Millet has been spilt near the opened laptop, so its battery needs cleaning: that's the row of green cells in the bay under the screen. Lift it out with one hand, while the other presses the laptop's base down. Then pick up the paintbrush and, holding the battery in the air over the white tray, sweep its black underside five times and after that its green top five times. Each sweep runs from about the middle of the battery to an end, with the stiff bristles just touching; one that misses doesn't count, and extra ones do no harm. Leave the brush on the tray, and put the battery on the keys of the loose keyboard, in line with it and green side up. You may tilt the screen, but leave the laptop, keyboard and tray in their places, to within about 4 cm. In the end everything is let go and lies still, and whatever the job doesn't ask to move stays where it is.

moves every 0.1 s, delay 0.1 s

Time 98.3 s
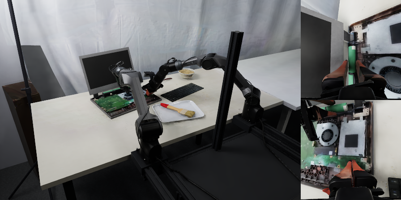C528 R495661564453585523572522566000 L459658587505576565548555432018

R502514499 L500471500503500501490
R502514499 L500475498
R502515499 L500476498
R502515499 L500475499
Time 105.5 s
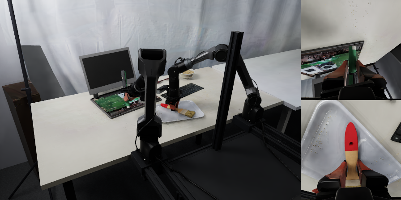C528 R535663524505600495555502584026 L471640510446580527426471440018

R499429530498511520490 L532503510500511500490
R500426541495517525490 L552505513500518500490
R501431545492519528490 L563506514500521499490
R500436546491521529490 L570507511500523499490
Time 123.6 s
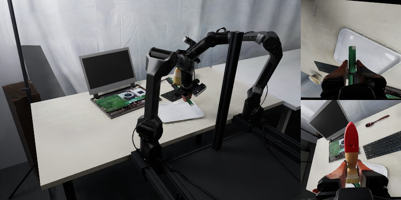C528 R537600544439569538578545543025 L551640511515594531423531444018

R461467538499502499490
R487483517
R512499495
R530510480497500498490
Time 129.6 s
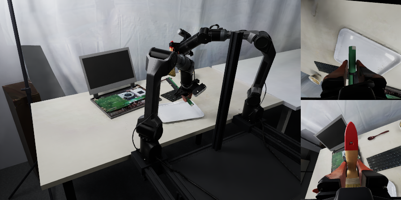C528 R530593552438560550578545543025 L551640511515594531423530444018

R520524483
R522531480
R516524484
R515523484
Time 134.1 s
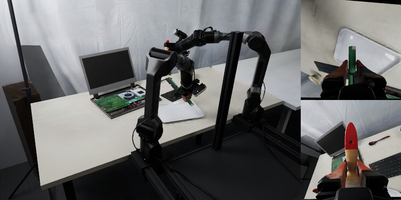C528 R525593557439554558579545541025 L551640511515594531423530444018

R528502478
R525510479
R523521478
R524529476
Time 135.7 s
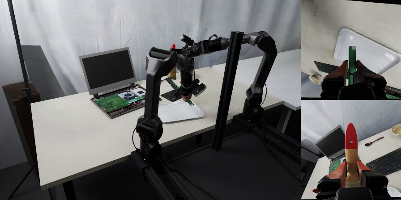C528 R529595554441545567580545540025 L551640511515594531423530444018

R486491510
R496500501
R498502499
hold
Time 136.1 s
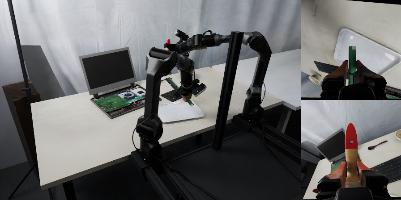C528 R524591558441545567580544541025 L551640511515594531423530444018

hold
hold
hold
hold
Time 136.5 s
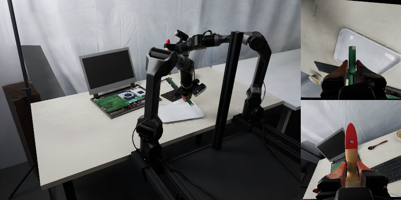C528 R524592558441545566580544541025 L551640511515594531423530444018

hold
hold
R503507498499496496490 L486501499500492499490
R507515496498492491490 L472501499500484497490
R510524493497488486490 L454502497500474495490
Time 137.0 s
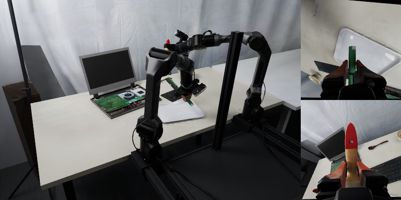C528 R524592558440547565580543543025 L549639511515594532425532442018

R514528491496486484490 L441503495499468494490
R515530490495485483490 L435503497499465494490
R515530489495485483490 L434502500499464494490
R515532487495483482490 L435501504499464494490
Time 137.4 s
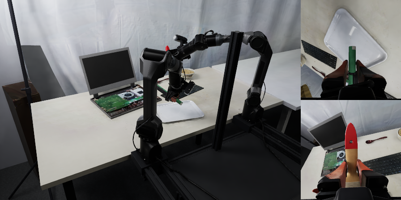C528 R528601556441560554579531553025 L532639511509593536451536421018

R516536486494482480490 L435500507499464494490
R517542482493480476490 L436499510500464493490
R516548478492478473490 L436498512500464493490
R512554473492476472490 L437497514499463493490
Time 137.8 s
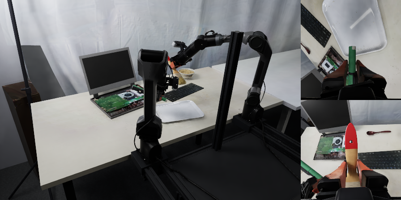C528 R532612552446575538572518567025 L511638515501592539488538408018

R508553471492476472490 L438495517499463493490
R503552467492476473490 L441497516498464492490
R500552464491476473490 L443500513497466492490
R498554459491476473490 L452502509497472493490
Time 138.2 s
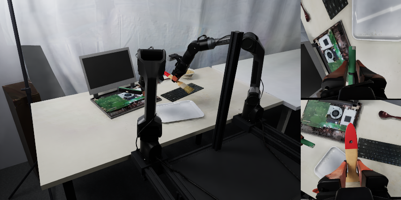C528 R535629544465592519555503583025 L491635522492591540527541413018

R499556456491476472490 L461503507497476494490
R502557457492480477490 L477504502496485496490
R504557458494484481490 L489506498496491497490
R506549466496491489490 L496507495496496498490
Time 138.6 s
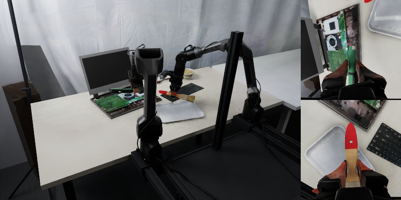C528 R534648531489599506533498595025 L480633526487592538548539421018

R507541473497496494490 L498507494496498499490
R506532484 L498507495496498499490
R504525491 L498507495496498499490
R503516494 L498506496497499499490
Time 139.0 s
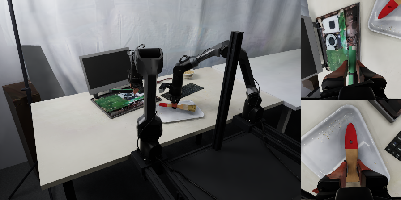C528 R535660524495600503525498597025 L480634525487592536549538422018

R503509495 L499503497
R504505495499502499518 L500501498
R504504494499502499518 L501501499
R505504494498502498515
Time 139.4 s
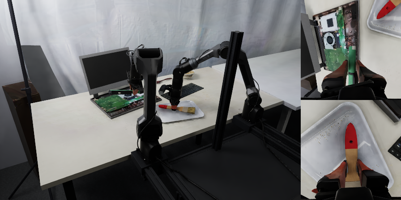C528 R535662525494600503526498597033 L479635524487593535550536422018

R505503495
R504503495
R504503496
R504502497
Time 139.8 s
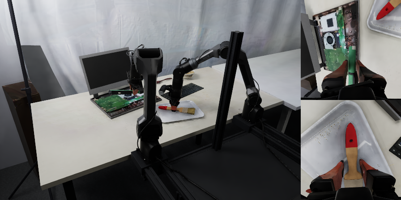C528 R535663524494600503527499596041 L479635524488593535550536422018

R503489498
R503477499
R508467501501501501500
R510460503502502503500
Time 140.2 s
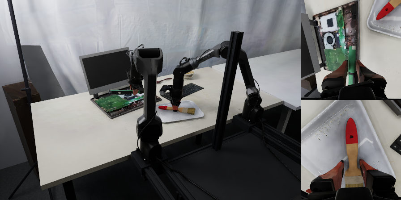C528 R537661523497600502528499596041 L479635524488593535551536422018

R529464509505507506500 L509499519503500501490
R551473513508511507500 L518497538507499501490
R567480519510515508505 L532494558511499501490
R570481523512516510505 L540490570515500501490
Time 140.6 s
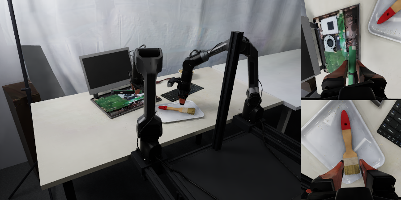C528 R549650523494600506536497593042 L483636530488593536551537422018

R569480525512516511505 L548490572516500499490
R569479524513516511500 L553491569517501498490
R567480523513515511500 L559492563517501497490
R566480522512515510500 L563492559517502496490
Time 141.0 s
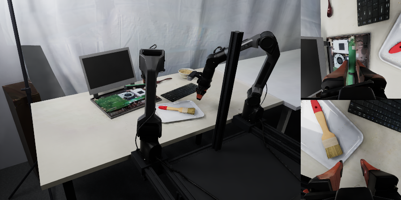C528 R574645529486597519553491584047 L498636551489587548551547428018

R555483520511512508500 L568492554516502494490
R545485517509510507500 L571492550516503493490
R527490511506505504500 L575493543515503491490
R513494507504501501500 L578493538515504490490
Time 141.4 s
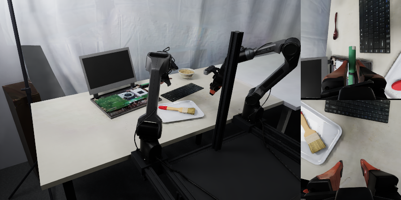C528 R591640535481593531566489574047 L520637567495580560552553433018

R504497503 L579498535514504490490
R501497503 L580502534513504491490
R501497503 L570511534510503493490
R501497503 L561518535508502495490
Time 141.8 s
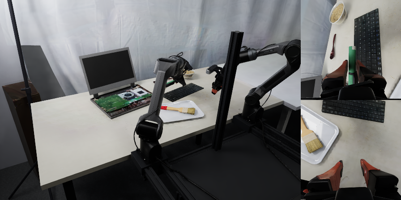C528 R593639535481593532567488573047 L545641577504573568555555437018

R501498502 L545516529505501497490
R500498502 L528513523503500499490
R500498501 L513503513
L506494507
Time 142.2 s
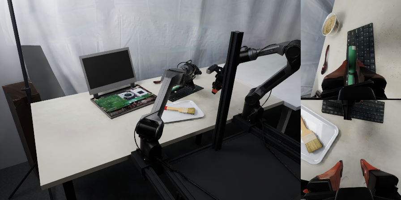C528 R594639536481593533567488573047 L560651585507571570555556438018

L503489504503500499490
L503487503503500499490
L504487503503500499490
L503489503503500499490
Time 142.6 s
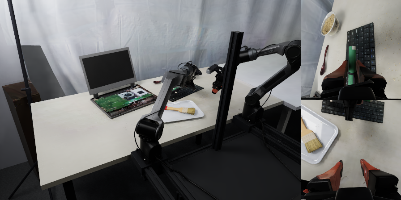C528 R594639536481593533567487573047 L560651586507571570555556438018

L502492502
L501495501
L501496501
L500496501
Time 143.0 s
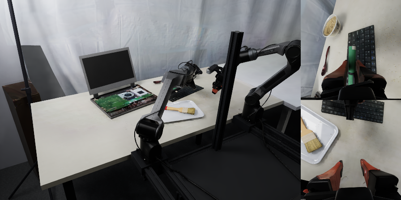C528 R594639536481593533567487574047 L561650586507570571555557439018

L500497501
L501497500
L500497500
L500498500
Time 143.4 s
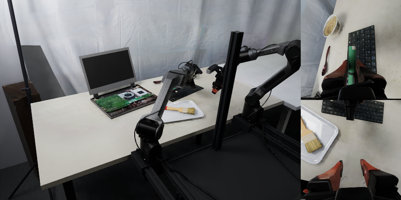C528 R594639536481592533567487573047 L561649586507570572556557439018

hold
hold
hold
hold
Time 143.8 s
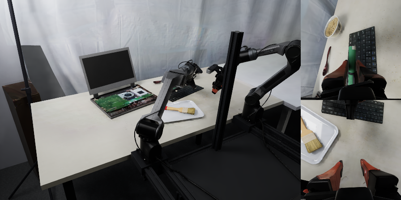C528 R594639536481592533567487573047 L561648587507569572556557440018

hold
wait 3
L502510504500501500490
L504521507
L504524507
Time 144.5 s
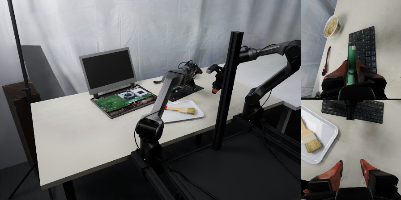C528 R594639536481592533567487573047 L561649587508569572556557440018

L503527505499501501490
L502525502
L501520502
L502518502
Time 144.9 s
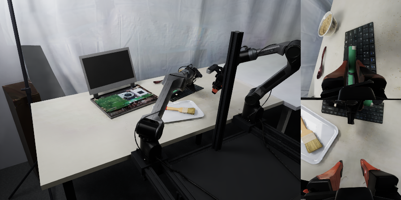C528 R594639536481592533567487573047 L562656588508569572555557439018

L501521501
L500521499
L500521498
L500519498497499500515
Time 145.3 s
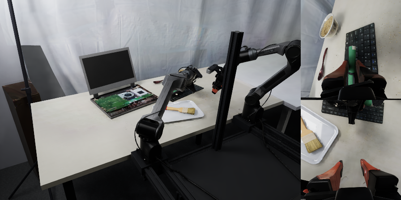C528 R594639536481592533567487573047 L562656589508567574554559440018

L500517497496499499515
L499507491496499499512
L498495484497499500500
L493486475497499500500
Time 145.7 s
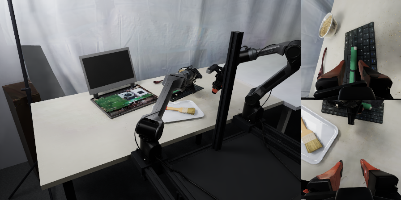C528 R594639536481592533567487573047 L562656588508568573554559439031

L490478470
L482470459498500499508
L475467450498500500508
L475472453498499500507
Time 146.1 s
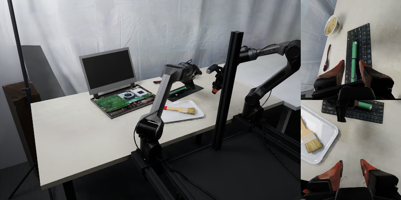C528 R594639536481592533567487573047 L558645577508568572554558439037

L478478462
L486492478
L491503489
L494510496497499500500
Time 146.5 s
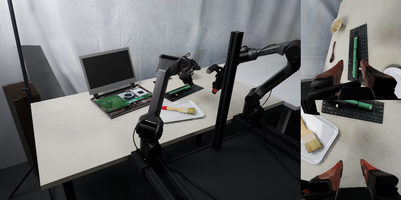C528 R594639536481592533567487573047 L553634567509567573554559439041

L495512498497499500500
L495512499497499501500
L495511499497498501500
L496510499497499501500
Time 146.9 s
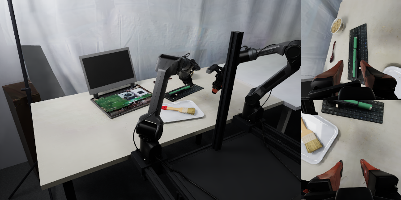C528 R594639536481592533567487573047 L552635566509567573554559439041

L497509499
L497509499
L497508499
L498506499
L499503499
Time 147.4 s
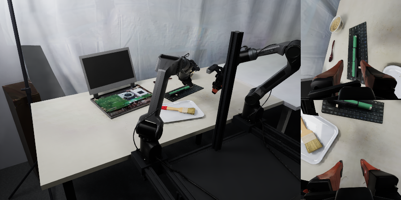C528 R594639536481592533567487573047 L552636566509569572554558439041

hold
hold
hold
hold
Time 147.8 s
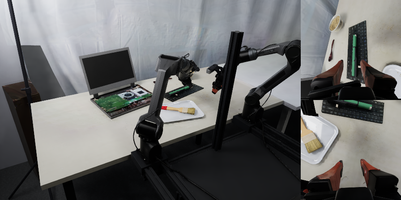C528 R594639536481592533567487573047 L551637566508569572554558438041

hold
hold
hold
hold
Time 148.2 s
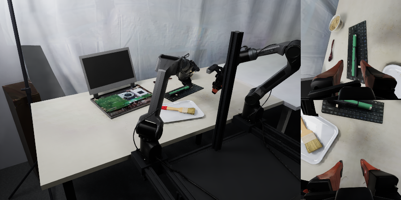C528 R594639536481592533567487573047 L551637566508569572554558438041

hold
hold
hold
hold
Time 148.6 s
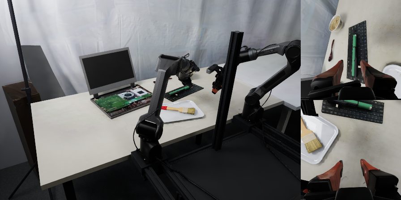C528 R594639536481592533567487573047 L551637566508569572554558438041

hold
hold
hold
hold
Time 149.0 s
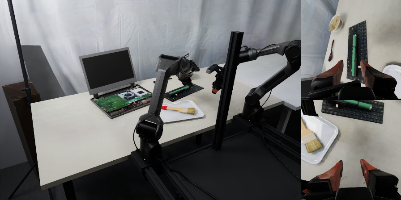C528 R594639536481592533567487573047 L551637566508569572554558438041

done
